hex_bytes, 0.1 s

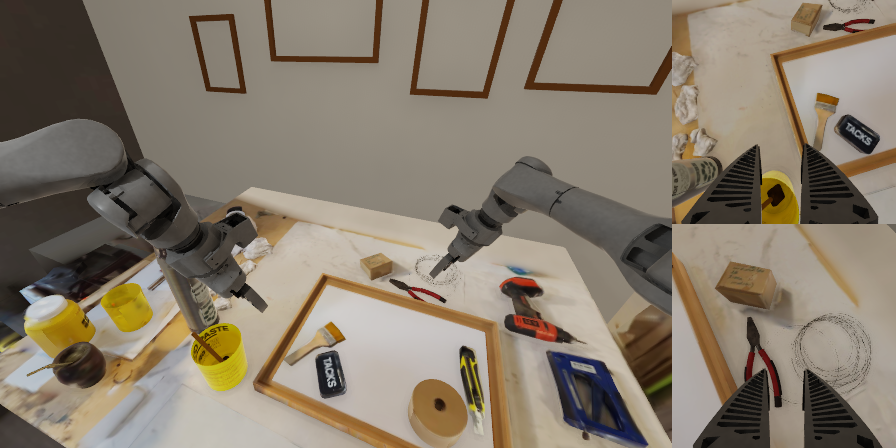R 318 567 624, -21 94 27, 78 -1 63, 46. L -186 470 419, 19 93 31, 81 4 -59, 55. Base. Camera 661, 0 54 84, 100 0 0

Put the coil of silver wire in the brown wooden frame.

8008008008008008009EF80080080080080080088983D7E7813
